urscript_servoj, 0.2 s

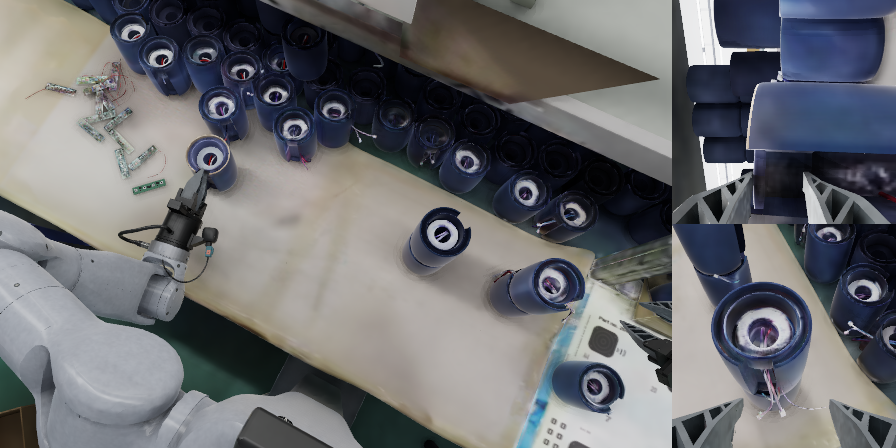R joints 38 0 -38 -90 41 20 74, 390 -355 306, 26 56 -79, 91 -42 0, 40. L joints 58 -17 25 -96 -18 22 88, 325 413 115, 99 17 0, 0 0 -100, 23. Camera 153 19 1008, 22 11 -97, 45 -89 0
servoj([0.6650, 0.0000, -0.6640, -1.5756, 0.7140, 0.3443, 1.2970]) # right
rq_move(131) # right
servoj([1.0057, -0.2883, 0.4328, -1.6840, -0.3184, 0.3835, 1.5332]) # left
rq_move(183) # left

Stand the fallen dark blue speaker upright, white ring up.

rq_move(130) # right
servoj([1.0750, -0.3490, 0.3594, -1.6044, -0.3155, 0.3766, 1.5254]) # left
rq_move(254) # left
